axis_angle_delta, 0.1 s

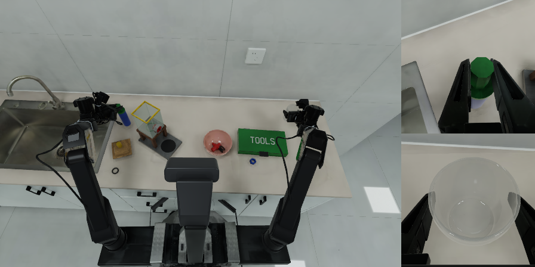R 585 -511 105, 88 3 -48, 3 -100 -1, 70. L 554 387 177, 80 -42 -43, -46 -89 2, 20. Camera -95 -14 981, 52 -1 -85, 0 -100 1

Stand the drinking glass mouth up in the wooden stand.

right position: 0.0 0.0 0.0; rotation: 0.40 0.92 -0.04 0.1; gripper: 2.9
left position: -0.1 0.0 -1.5; rotation: 0.37 -0.73 -0.57 0.6; gripper: 0.0
